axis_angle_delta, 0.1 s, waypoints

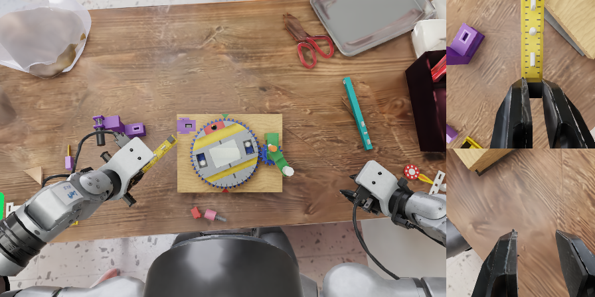R 175 -255 93, 40 44 -80, 76 -65 3, 31. L 227 177 108, 37 -25 -90, -74 -66 -12, 12. Camera 106 9 737, 24 -1 -97, -5 -100 0

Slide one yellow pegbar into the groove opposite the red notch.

right position: 0.0 0.0 0.0; rotation: 0.63 -0.33 0.71 0.4; gripper: 3.2
left position: -3.7 -0.9 0.6; rotation: -0.01 -0.39 -0.92 12.4; gripper: 0.0
